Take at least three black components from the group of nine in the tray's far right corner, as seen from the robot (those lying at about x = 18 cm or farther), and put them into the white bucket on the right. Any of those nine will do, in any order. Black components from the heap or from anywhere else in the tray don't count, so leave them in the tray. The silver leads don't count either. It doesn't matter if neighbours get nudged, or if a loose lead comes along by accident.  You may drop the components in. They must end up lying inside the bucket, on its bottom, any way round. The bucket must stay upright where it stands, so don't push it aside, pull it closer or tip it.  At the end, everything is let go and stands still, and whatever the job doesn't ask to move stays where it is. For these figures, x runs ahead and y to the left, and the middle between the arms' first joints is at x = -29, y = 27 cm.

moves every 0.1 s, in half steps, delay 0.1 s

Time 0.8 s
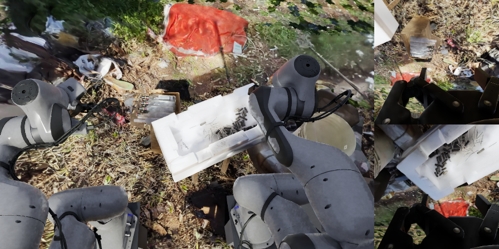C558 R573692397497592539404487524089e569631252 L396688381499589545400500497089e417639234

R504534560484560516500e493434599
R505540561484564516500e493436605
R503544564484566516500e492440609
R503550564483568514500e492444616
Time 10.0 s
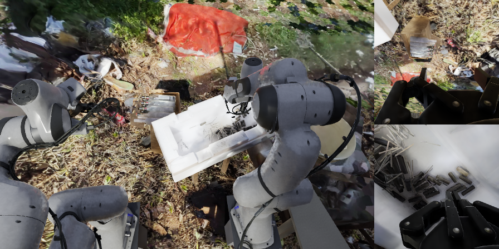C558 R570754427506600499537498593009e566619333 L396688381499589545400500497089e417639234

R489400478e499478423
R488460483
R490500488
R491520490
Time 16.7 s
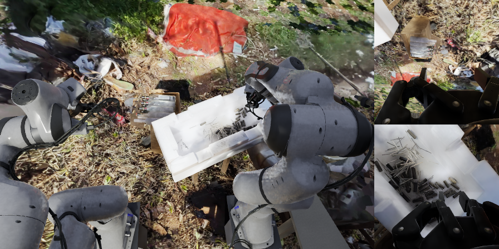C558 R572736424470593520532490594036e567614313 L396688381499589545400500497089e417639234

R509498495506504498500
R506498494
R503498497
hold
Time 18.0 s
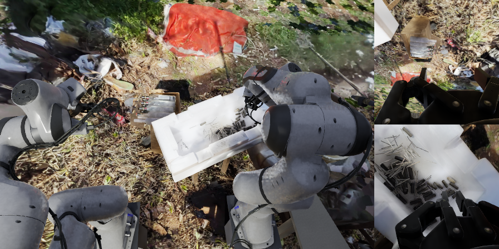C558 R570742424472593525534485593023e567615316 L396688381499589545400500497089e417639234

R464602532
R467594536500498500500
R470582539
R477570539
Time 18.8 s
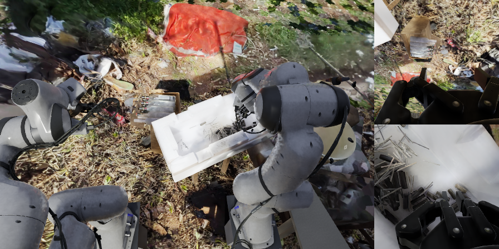C558 R565761428472593525534486593023e567620334 L396688381499589545400500497089e417639234

R485528526
R487524525
R486522523
R486524523
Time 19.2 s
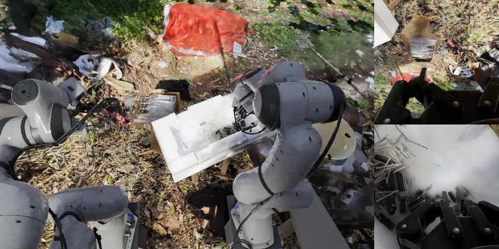C558 R564764429472593525534486593023e568621337 L396688381499589545400500497089e417639234

R486522523
R488522521
R490518520
R491514518
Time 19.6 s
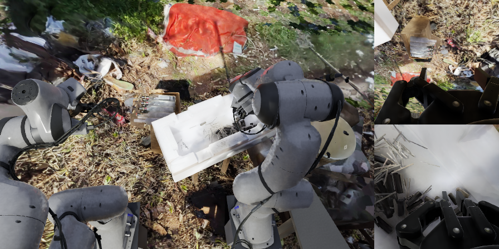C558 R563766430472593524534486593023e568622339 L396688381499589545400500497089e417639234

R491510518
R491508518
R491508518
R491508518
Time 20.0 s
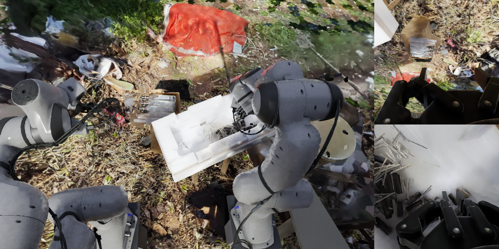C558 R563767430472593525534486593023e568623340 L396688381499589545400500497089e417639234

R492508515
R495508510
R500506506
hold
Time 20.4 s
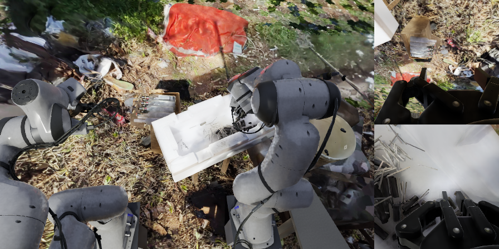C558 R562768432472593524533486593023e567623342 L396688381499589545400500497089e417639234

hold
R504496499
R501496497
R499496496
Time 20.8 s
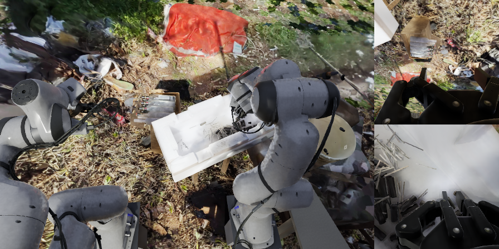C558 R562768432472593525534486593023e567624342 L396688381499589545400500497089e417639234

R499496496
R499496496
R499496496
R499496496
R499496496
R499496496
R499496496
R499496496
R499498496
R498498494
R498500494
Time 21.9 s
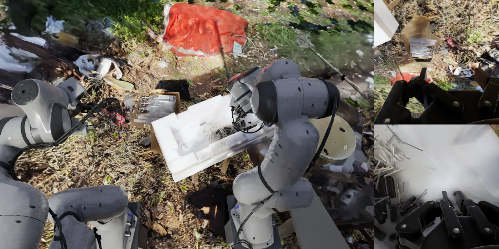C558 R562768433472593525533485593023e567624342 L396688381499589545400500497089e417639234

R498500494
R499500496
hold
hold
hold
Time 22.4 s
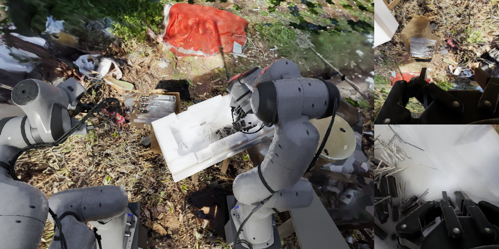C558 R562768432472593525533485593023e567623342 L396688381499589545400500497089e417639234

hold
R500506500
R500512500
R500512500
R501516502
R499518503
R499518504
R499520504
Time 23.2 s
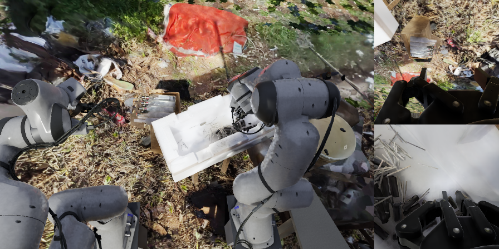C558 R562768431472593524534486593023e567623342 L396688381499589545400500497089e417639234

R500518506
R500516506
R500516508
R500514508
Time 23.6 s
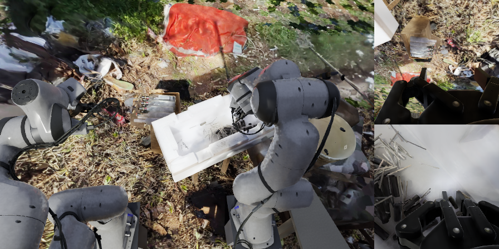C558 R562769431471593524533486593023e567624342 L396688381499589545400500497089e417639234

R500514508
R501510510
R504506511
R505504509
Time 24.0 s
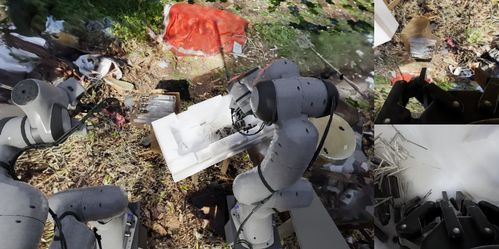C558 R561770431471593524533486593023e567624343 L396688381499589545400500497089e417639234

R506502506
R505502503
hold
hold
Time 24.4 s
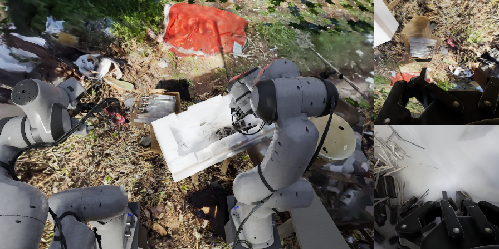C558 R562770432472593525533486593023e568625344 L396688381499589545400500497089e417639234

hold
hold
R499500498500500500477
R499500498500500500477
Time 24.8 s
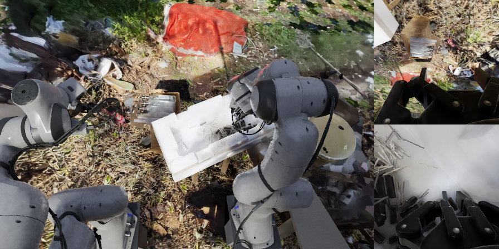C558 R562771432472593525533485593022e568625344 L396688381499589545400500497089e417639234

R499500498500500500479
R497500499500500500489
R497498499500500500491
R497498499500500500491
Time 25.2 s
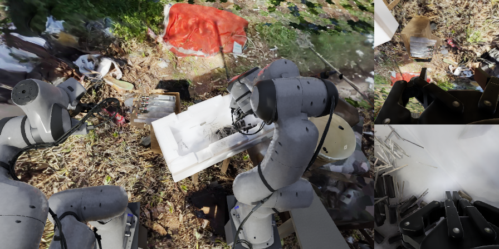C558 R562771432472593525534485593010e568625344 L396688381499589545400500497089e417639234

R500482500500500500491e500492485
R508438500503498503491e503474451
R519382494504498505491e502452401
R535328477e500434347
R545300448499500503491e490428308
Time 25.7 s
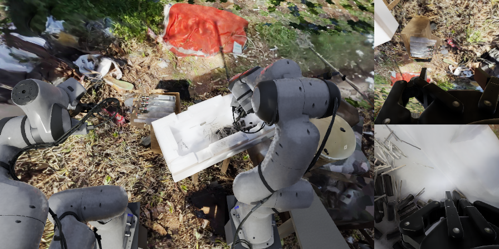C558 R564763435471592527532483593010e568622337 L396688381499589545400500497089e417639234

R550310419496502499491e481436299
R541354410492504496491e474454326
R523412419491504497491e478472377
R505460437491504497491
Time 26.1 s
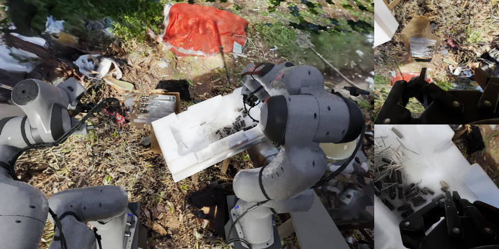C558 R571740431471591528532482593010e567615320 L396688381499589545400500497089e417639234

R498490454491502497491
R497500465491502499491
R500500473491502499491
R501496477493502498491
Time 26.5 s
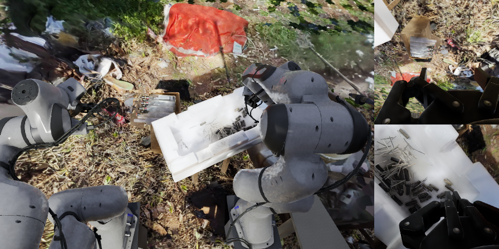C558 R571738426471592527532483593010e566614314 L396688381499589545400500497089e417639234

R500494481494502500491
R502492485
R501492491
R503494495
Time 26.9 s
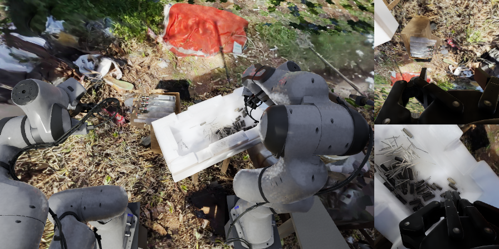C558 R571737424472593525533485593010e566614313 L396688381499589545400500497089e417639234

R503498497
R502500499
hold
hold
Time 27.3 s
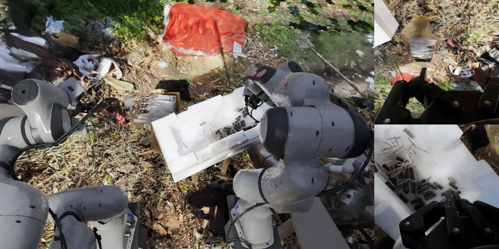C558 R571737424472593524534486593010e566614312 L396688381499589545400500497089e417639234

R499502503
R499502503
R499502503
R499502503
R499502503
R499502503
R499502503
R499502503
R499502503
R499502503
R499502503
R499502503
R499502504
R499500504
R499500504
R499498504
R499498504
R501498504
R501498504
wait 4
R507500502501498497491e501500502
R526500504503494495491e506500506
R559498509504486492491e512502513
R596500512505476488491e520504523
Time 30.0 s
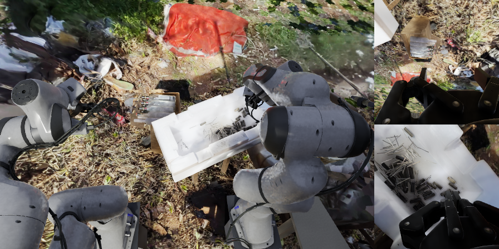C558 R572737424472593525531484594010e566614312 L396688381499589545400500497089e417639234

R631500509505468484491e527506531
R662502501505460482491e535508537
R688504491502454479491e540510542
R707506477499450477491e547512542
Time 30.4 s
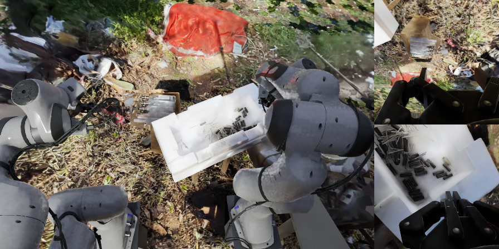C558 R591737425477594524514478597010e570614316 L396688381499589545400500497089e417639234

R716508461497448476491e549514543
R720508445495446477491e552516540
R713508431491448478491e553516536
R701508420490450480491e551516530
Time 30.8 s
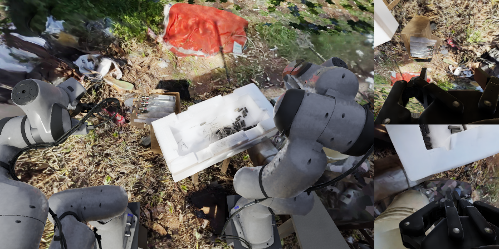C558 R624737419484597519487479597010e577616320 L396688381499589545400500497089e417639234

R679506416488454483491e548516525
R651506419488460487491e542514520
R615504432488468489491e535512516
R575502453490476495491e523510512
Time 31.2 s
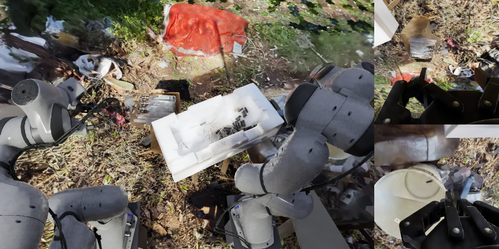C558 R652738406491599512464486592010e583618323 L396688381499589545400500497089e417639234

R537500478493486498491e513506508
R512498492496492499491
R502496499
R497496499
